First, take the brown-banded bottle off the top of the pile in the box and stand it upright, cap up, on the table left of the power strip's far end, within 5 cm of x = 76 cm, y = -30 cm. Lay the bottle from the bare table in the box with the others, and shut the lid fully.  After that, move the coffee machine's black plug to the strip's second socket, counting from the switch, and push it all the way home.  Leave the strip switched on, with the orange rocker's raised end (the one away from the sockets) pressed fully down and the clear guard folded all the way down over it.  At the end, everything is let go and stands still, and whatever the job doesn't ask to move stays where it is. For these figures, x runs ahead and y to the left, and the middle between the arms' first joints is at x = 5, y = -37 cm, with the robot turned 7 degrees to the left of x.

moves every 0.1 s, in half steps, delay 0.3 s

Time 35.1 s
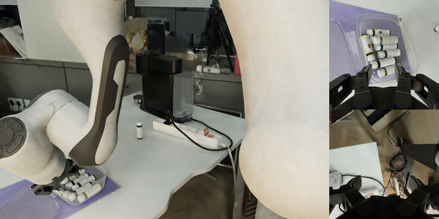C522 R610539521499600502566502425085e690456432 L431613401498575566573456552042e496470349

L531464466532460489500
L530466469532460489500
L526468472530460489500
L523470474531460491500
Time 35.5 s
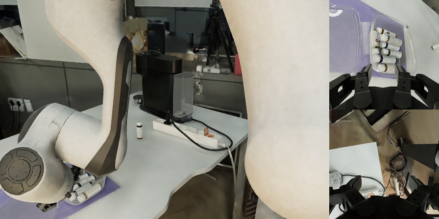C522 R610539521499600502566502425085e690456432 L433613394487567573555443561042e495469346

L520474477531458491500
L516478480530458489500
L514484480528458490500
L511492483528458488500
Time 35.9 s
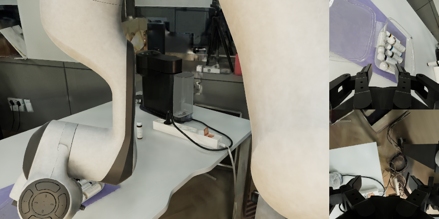C522 R610539521499600502566502425085e690456432 L435614389475559577535431564042e494469343

L507500486530456485500
L502510491530456485500
L501516494530456485500
L497522495529456483500
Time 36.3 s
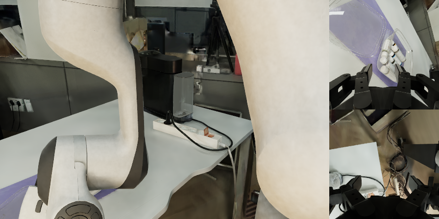C522 R610539521499600502566502425085e690456432 L435615384461552576516422561042e492469341

L497524495529454483500
L495522495530456485500
L495518497528460488500
L498512498523468491500
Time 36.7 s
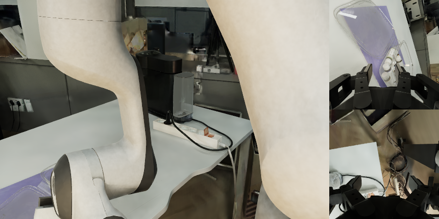C522 R610539521499600502566502425085e690456432 L434618382448547571495415552042e489473341

L498508498521472491500e473516471
L496502499519474494500e474512465
L492500500519474494500
L492498500518476496500
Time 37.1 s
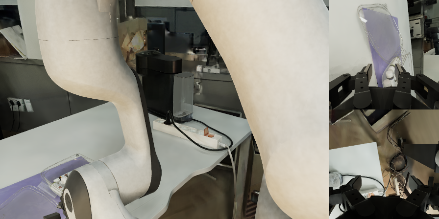C522 R610539521499600502566502425085e690456432 L433623380438544565480411541042e484477342

L492500502516480497500
L493500506514482497500e478512466
L495496507512486497500e481508467
L493492508508490500500
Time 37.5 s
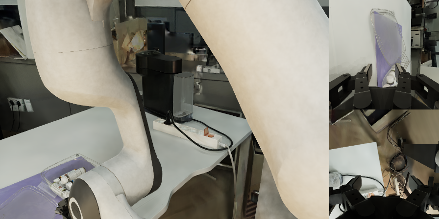C522 R610539521499600502566502425085e690456432 L432625379433543560471410533042e481479339

L491490506507494503500
L492488508505496505500
L494488510503496505500
L494488511503496505500
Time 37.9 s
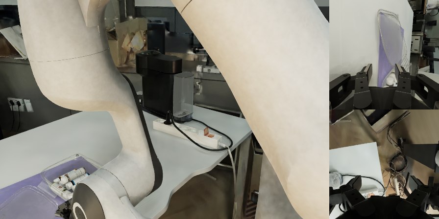C522 R610539521499600502566502425085e690456432 L433627378431543558467410528042e479480337

L496490509
L497494505
hold
hold
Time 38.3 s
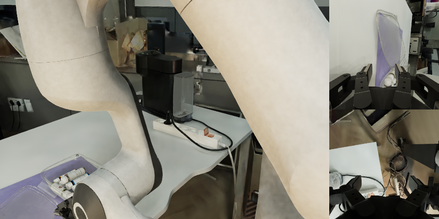C522 R610539521499600502566502425085e690456432 L432626379430542558467409525042e479480336

hold
hold
hold
hold
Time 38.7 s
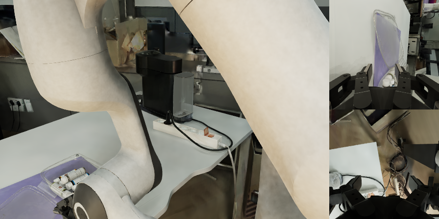C522 R610539521499600502566502425085e690456432 L431625380429540557468409525042e479481335

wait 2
L493502504
L484506510
L472506521
L461508527e484514485
L456510532e482516482
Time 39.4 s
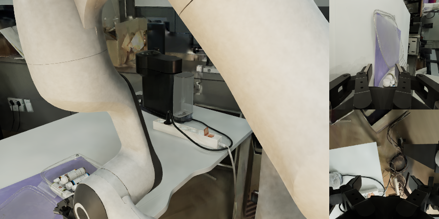C522 R610539521499600502566502425085e690456432 L431625380429540557469409525042e478481335

L452510531
L454510524
L459510519
L471500508e493502479
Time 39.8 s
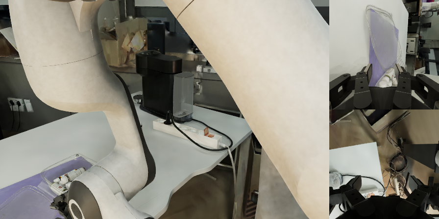C522 R610539521499600502566502425085e690456432 L427625384428539558470408525042e477482334

L481490498495500497500e499490469
L488476490490508502500
L491466486483514508500
L496460493475524516500
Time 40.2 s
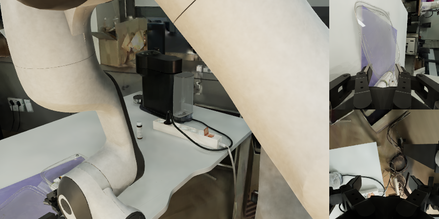C522 R610539521499600502566502425085e690456432 L422625387428539558470408525042e476483333

L504452501470534521500
L509450502469540525500
L513452501467542528500e534456497
L516456500467542528500e535456500
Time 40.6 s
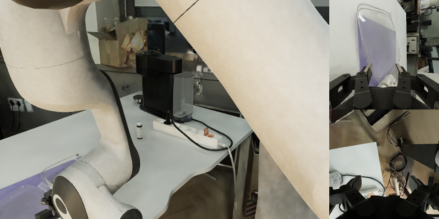C522 R610539521499600502566502425085e690456432 L420623386428540557476409533042e476482330

L521458502465542528500
L522458499465540528500
L524456499463540529500
L527454500464540531500
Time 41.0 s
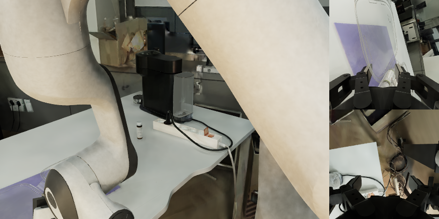C522 R610539521499600502566502425085e690456432 L420620387432539563496413550042e478480330

L527452502464538531500
L527452502462538531500
L529452502462538531500
L529450502462538531500
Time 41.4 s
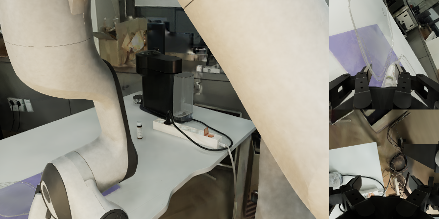C522 R610539521499600502566502425085e690456432 L421617388436540566518424563042e480477330

L529450500464538531500
L529448500464538531494
L529448500466538530494
L529448500466538530494
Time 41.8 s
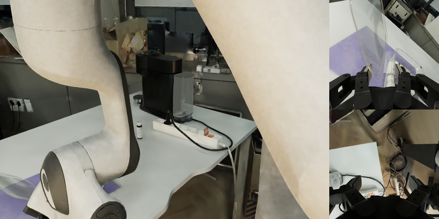C522 R610539521499600502566502425085e690456432 L423614389439541568540442571042e484474333

L529448500466538530500
L531446499466540530500
L531446501466540530500
L536440506466540530500
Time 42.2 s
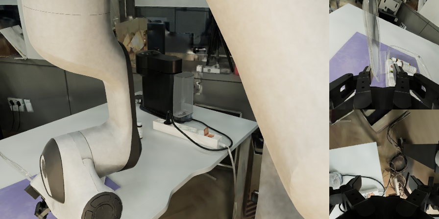C522 R610539521499600502566502425085e690456432 L424610390443543570559462571035e488470334

L539434510466540530500
L540440524466540532500
L536446533466538532500
L542466550472538529509
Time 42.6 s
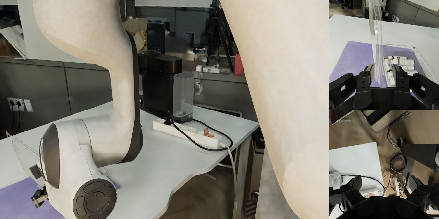C522 R610539521499600502566502425085e690456432 L426605392448546572575484564035e493466335

L548484561475536526509
L546506568479536525520
L538520571481536525512
L524534564485532524519
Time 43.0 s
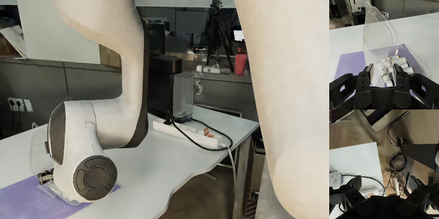C522 R610539521499600502566502425085e690456432 L431601399453548574586505550040e498463336

L513548557487528525508
L504554546492524528514
L498556537495520532507
L512544510495512524507
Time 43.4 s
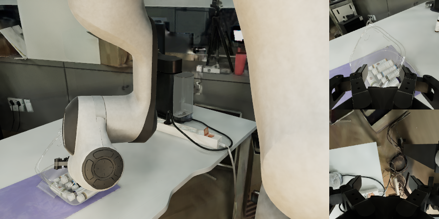C522 R610539521499600502566502425085e690456432 L438602410460548578592521534061e499465341

L526530486495506515500
R488508501498502502500 L549498479495504507500e534484517
R477514499497506505500 L567468481e561458509
R475514499497506505500 L559460487
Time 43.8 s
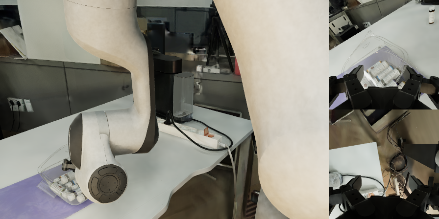C522 R610539521499600502566502425085e690456432 L440609415462543581591534525071e494470345

R455526500496510509493 L559438509
R435538502495512513493 L555424527498504500500
R420548501493516516494 L558416538498506500500
R433544503494514511500 L552428530496506499500
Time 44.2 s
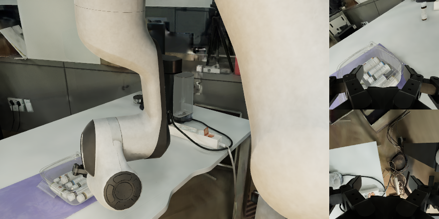C522 R609539521498600501565502424085e690456433 L447611414462544581591535523072e496470348

R427548502492514512494 L548442543495510495488e571458495
R418550502493516514494 L543458554492514490488e559472505
R408554502491520516494 L540468569491516486489
R423546503492516512500 L527474559491514488500
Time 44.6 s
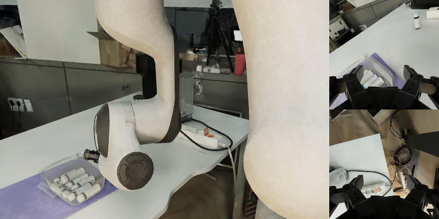C522 R601544521491600499560505421078e687454437 L454604421464544582591537520071e503465348

R421548503492516512494 L521478567491516488490
R417548504493518514494 L520482571489520486490
R407552504492520518495 L522488581486524485491
R421544505493518514500 L517494570489520486500
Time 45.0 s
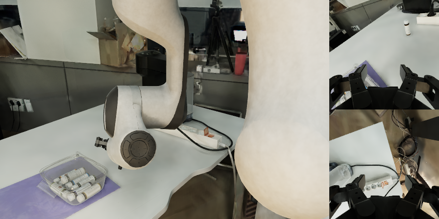C522 R591551520484599497554506416072e681451443 L460601431471547583593534513059e508464351

R419548506493518514494 L516502574487520487490
R413548507493518514494 L519512578487520487490
R403550507491520516494 L519514586484522485491
R416542508492516512500 L514512573485518489500
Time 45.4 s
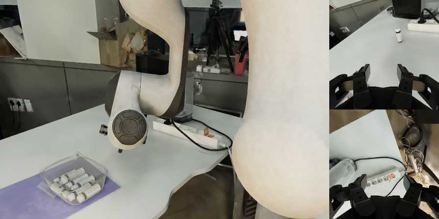C522 R581557520476597495546507412066e675449450 L463598442481551584596529503048e509464353

R414544509492516512494 L511512576485518489490
R408546512493518514494 L511510577483520489490
R400550512494520518494 L513508585483522489491
R417544512495514513500 L504506573486516491500
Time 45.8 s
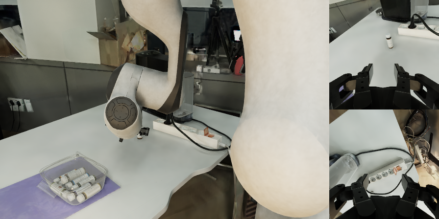C522 R571564519469595494538507408060e667448457 L467598454493555583597524493038e508468357

R415550515497512513494 L504506575486514493489
R411550516495514515494 L505506579484516493489
R401554518496516517495 L507506589482518492491
R418548516497512513500 L500504576485514495500
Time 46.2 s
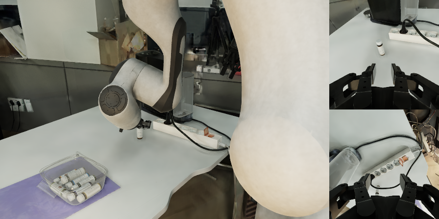C522 R560570519461592494529505404053e658448463 L471599465506558581597517481028e507472362

R414550517498514511494 L499504578485514495490
R409552516497516513494 L500504582485516497490
R401554516498518517494 L502502592485516495492
R415548515499512513500 L497500579487512497500
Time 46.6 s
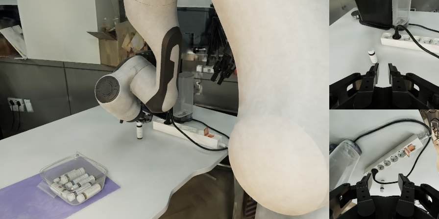C522 R549576519454588493521504402048e647450468 L475599477517561577595510471017e506477367

R416554519498512511495 L497506580489510498494
R412556519499514513495 L497512580489512498493
R406560521499516515495 L501516588489512498494
R425550521500512510500 L493512571490508502500
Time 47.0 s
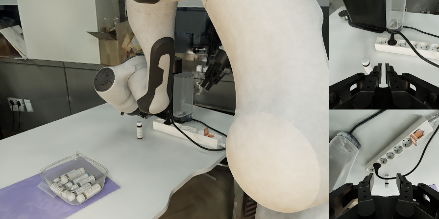C522 R539582519447585494513501401041e636454473 L479600488527563572592504462008e505483372

R425558523500510508500 L496520573493504504500
R424562525500510508500 L498526572493504506500
R424564527502510508500 L500528574493504506498
R428566526503508503500 L499528572493502506498
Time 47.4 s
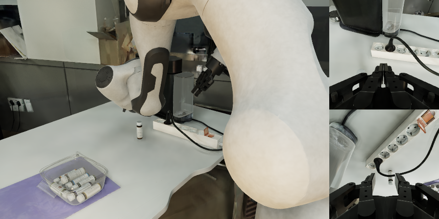C522 R529588519442581496507500400036e626460477 L482603498534564569590500456002e506491378

R436562526502506502500 L496526566495500505498
R446554522 L492520557495498507498
R453544521 L488514550495498507498
R461536519504504501500 L487508542495498507498
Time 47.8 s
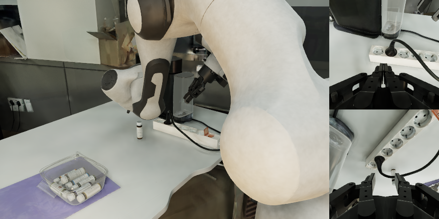C522 R520596520439579496503498400036e618466482 L485608506536564567589498454002e507499383

R467526516504502501500 L483500536496498509498
R470522515506502501500 L485498532494500510498
R474522514506502501500 L484496530494500510498
R474522514506502501500 L486496530494498510498
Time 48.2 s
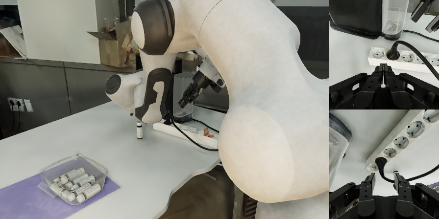C522 R515602522439579496503497400036e613472484 L487613512537564568589498454002e508506386

R474524512 L488496529495498507498
R476524513 L488496527495498507498
R480520513 L484494522494498510498
R483516514 L483490518494498510498
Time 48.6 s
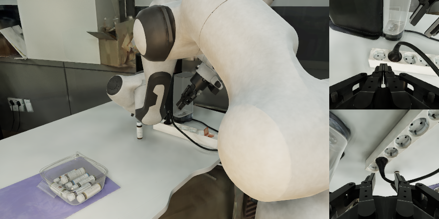C522 R513604522438579497503498400036e611474485 L487614514536564568589498454002e509510387

R487512513 L481486516494498510498
R487508513 L481484515494498510498
R488508513 L480484513494500510498
R488508513 L482484512496500509498
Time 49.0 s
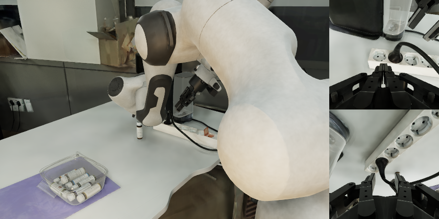C522 R512606522439579497503498400036e609476486 L488616516536564568589498454002e509512388

R490508508 L486486511495498507498
R493508506 L492492508
R497504503 L497498503
hold
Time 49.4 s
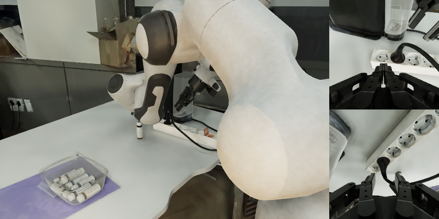C522 R511606523438579498502499400036e609476486 L486614517535566567589500454002e510512389

L498504498
R500496502 L497504497
R502496502 L497502497
hold
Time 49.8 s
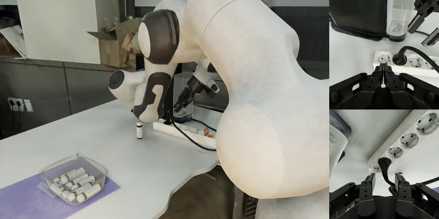C522 R510607523439579499502500400036e608478486 L486613518534567566589500454002e511512389

hold
hold
hold
R502498498
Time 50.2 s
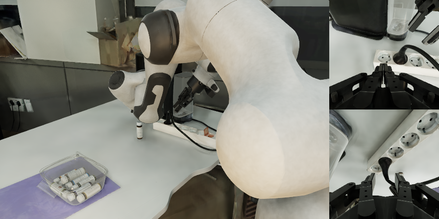C522 R510607524439579499502500400036e608478486 L486614517533567566589501455002e511512389

R502498498
R502498498 L502500508502496498498
R502498498 L503504516502492498498
R502498498 L506508538503480497498
R502498498 L511512561506470499498
R502498498 L518516580508464498498
L522518589509462496498
R495504497 L517518578509468496498
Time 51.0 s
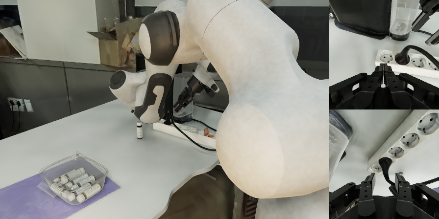C522 R510607524439579499501500400036e608478486 L485614519530568567591500460002e512514390

R489512498 L508516564509474496498
R479524498 L499510541510482498498
R471536500 L492504526508490498498
R464548504498502500500 L491500516508494498498
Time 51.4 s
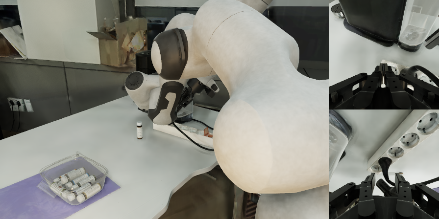C522 R510607524439579499502500400036e608478486 L488617528518567572597500475002e518522393

R459554507 L492500512505496497498
R461552509 L496504509505496497498
R465546510 L498510509503496497498
R470538511 L499514506503496497498
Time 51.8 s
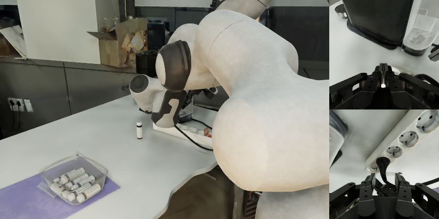C522 R508609522438579498502500400036e606480486 L488618532515566574598501479002e520528394

R472532510 L500516508503496497498
R475528510 L501518506
R477526509 L501520506
R483522508 L501518506
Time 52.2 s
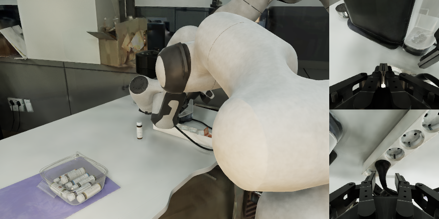C522 R505614522439579498502499400036e603484487 L488619532515566574598501480002e520530394

R486518509 L503516505505498497498
R488516509 L502522502506498499498
R490514508 L505536497
R490514508 L506552490
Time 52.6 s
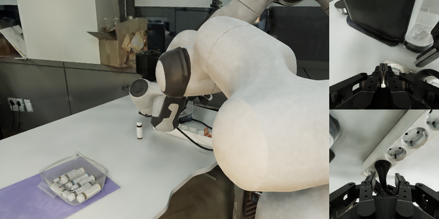C522 R503616522438579498502499400036e601486487 L487622531515566574598500480002e520532394

R492514508 L507568486
R495512505502504500464 L507568484
R497508503502504500464 L506568482
R498502500502502500465 L506568480
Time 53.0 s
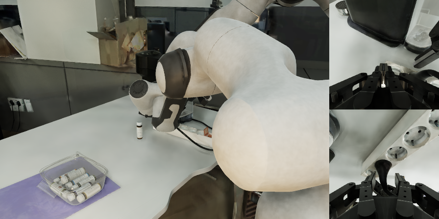C522 R502616523438579498502499400036e601487487 L487622532515565575598500481002e520533394

R499498496500498500479 L506568480
R501498494500498500482 L505568478
R501498496500498500482 L505568478
R501498496500498500482 L505568478
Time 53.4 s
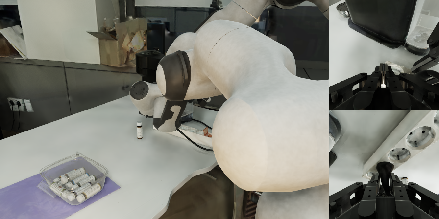C522 R502618524438579500500500400018e600489487 L487622532514564576598501481002e520533394

R501498496 L505568478
R501498496 L505568478
R501498496 L505568478
R501498496 L505568478
R501492496 L505568478
R501484496 L505568478
R501470496 L505568478
R503458495 L505568478
R503432495 L505568478
R503408495 L505568478
R526404480 L505568478
R549402463 L505568478
R576424446 L505568478
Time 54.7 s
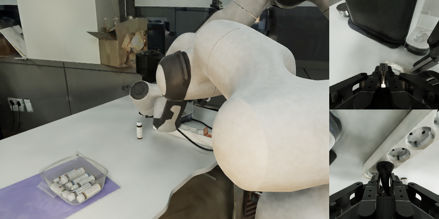C522 R502617524439580500501501400018e600488487 L487622532514564576598501481002e520534394

R597454440 L507568478
R586474454 L507568478
R587482456 L507568478
R582484461 L507568478
